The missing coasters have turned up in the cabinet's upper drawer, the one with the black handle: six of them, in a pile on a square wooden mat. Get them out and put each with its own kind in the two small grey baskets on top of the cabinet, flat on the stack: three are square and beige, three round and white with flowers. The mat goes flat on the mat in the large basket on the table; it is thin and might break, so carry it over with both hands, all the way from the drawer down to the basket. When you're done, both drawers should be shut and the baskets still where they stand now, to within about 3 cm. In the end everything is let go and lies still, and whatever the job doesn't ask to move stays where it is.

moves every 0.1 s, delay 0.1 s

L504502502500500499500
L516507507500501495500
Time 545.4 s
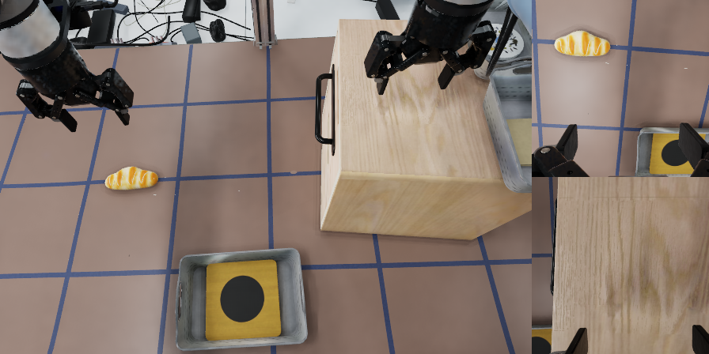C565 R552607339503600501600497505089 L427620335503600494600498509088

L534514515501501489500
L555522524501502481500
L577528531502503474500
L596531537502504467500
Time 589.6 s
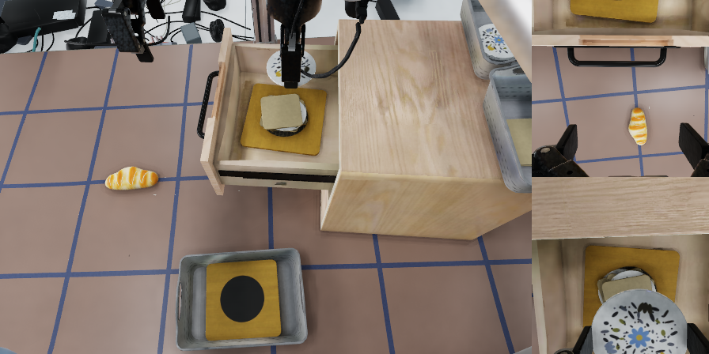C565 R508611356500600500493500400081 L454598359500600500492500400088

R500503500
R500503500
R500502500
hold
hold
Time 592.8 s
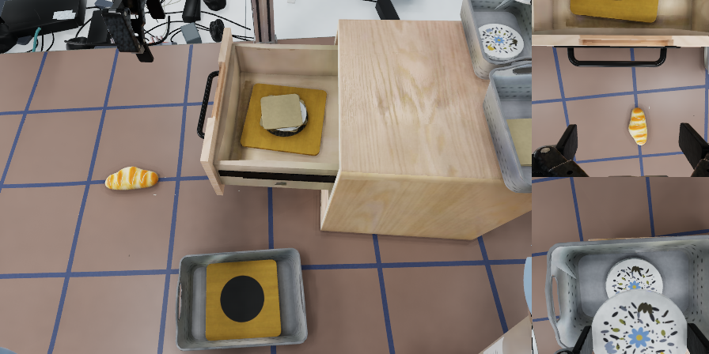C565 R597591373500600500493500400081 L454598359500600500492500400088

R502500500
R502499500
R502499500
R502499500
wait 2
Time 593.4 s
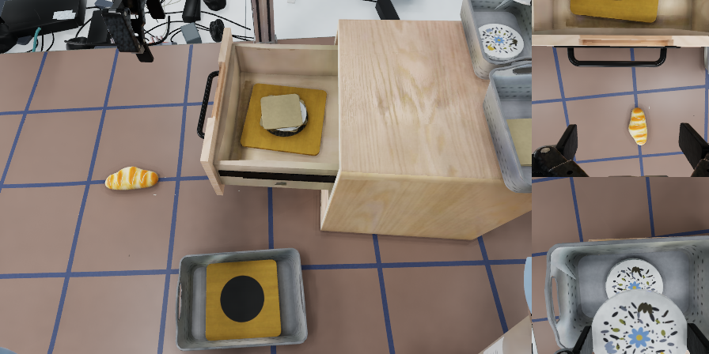C565 R597592373500600500493500400081 L454598359500600500492500400088

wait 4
R501507501
R504526503
R507550503
R510571501
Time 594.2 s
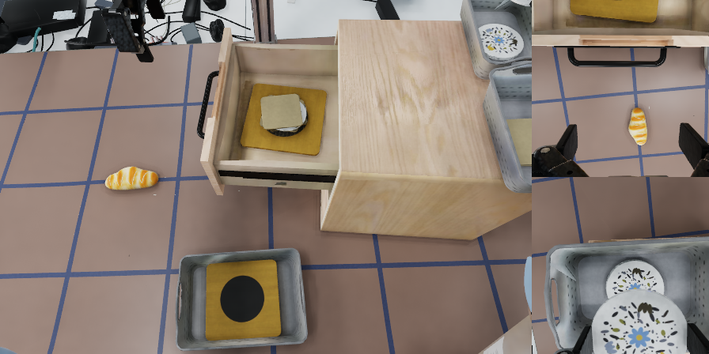C565 R597594373500600500493500400081 L454598359500600500492500400088

R510580497
R508572495
R506552495
R503532496
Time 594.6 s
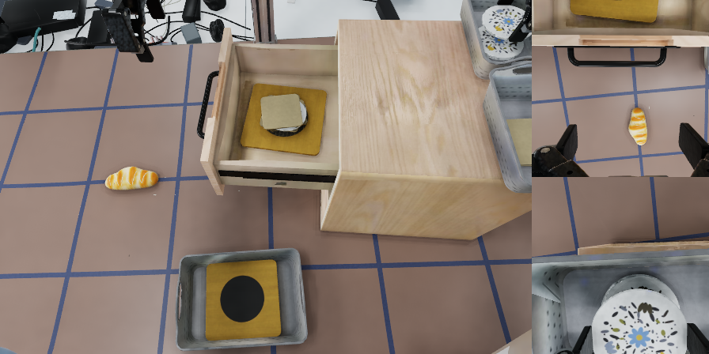C565 R600611374500600500493500400081 L454598359500600500492500400088

R502517497
R501508498
R500503499
hold
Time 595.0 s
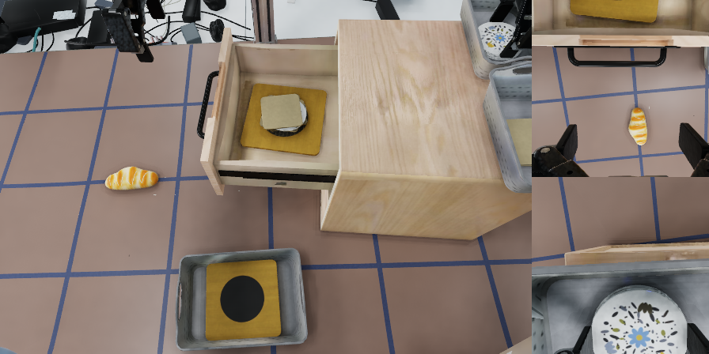C565 R600617373500600500493500400081 L454598359500600500492500400088

hold
hold
hold
hold
R500500499499500500514
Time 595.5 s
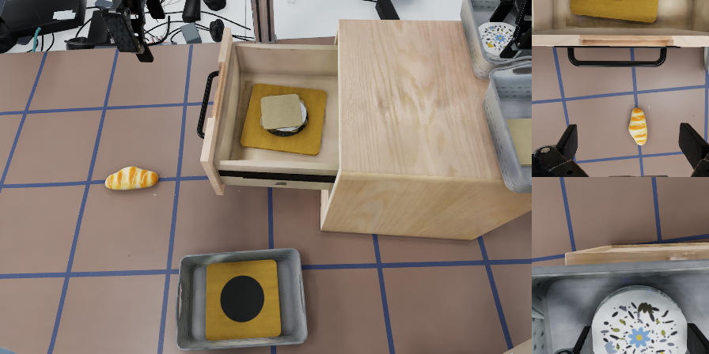C565 R600617373500600501493501400081 L454598359500600500492500400088

R500500499499500500508
R500492499499500500508
R500485499499500500508
R496468500
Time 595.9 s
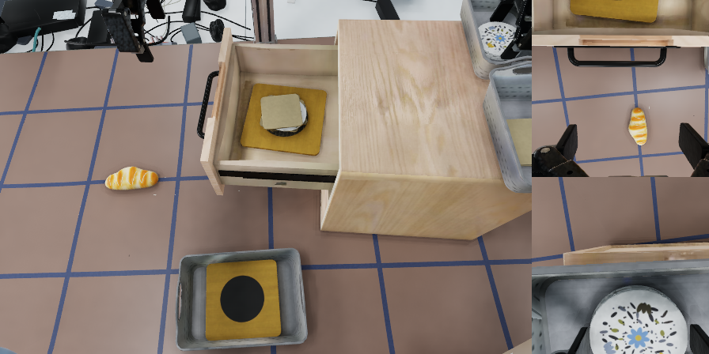C565 R600617372500600500493500400089 L454598359500600500492500400088

R492454500
R483442499
R475433498
R474436498
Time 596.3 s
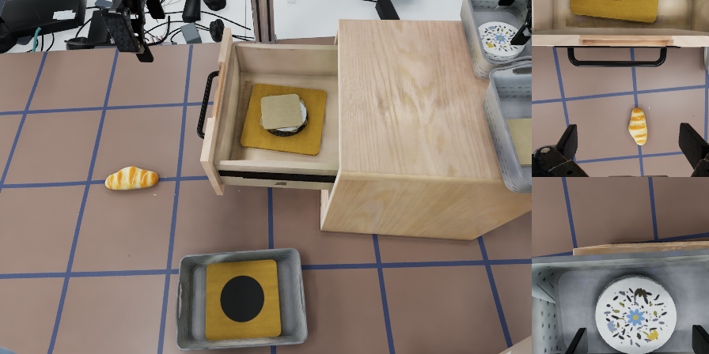C565 R599607372500600500493500400089 L454598359500600500492500400088

R475442498
R481459498
R487473498
R492485499
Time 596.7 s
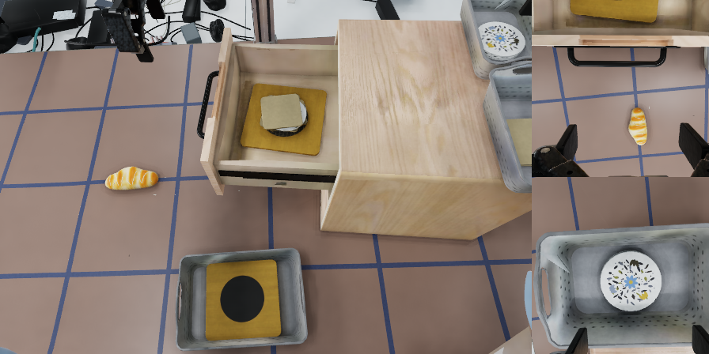C565 R593593372500600500493500400089 L454598359500600500492500400088

R496493500
R498496500
R498498500
hold
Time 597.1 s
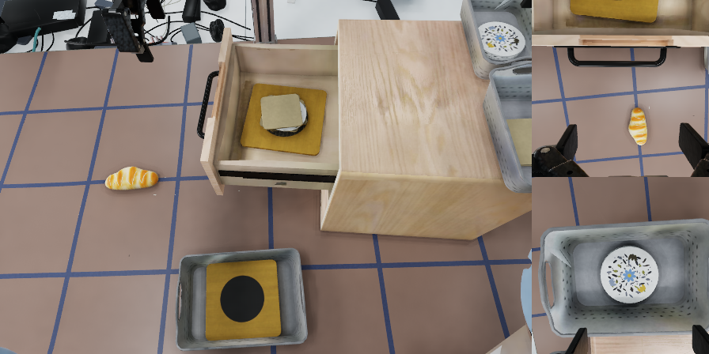C565 R592591372500600500493500400089 L454598359500600500492500400088

hold
hold
hold
hold
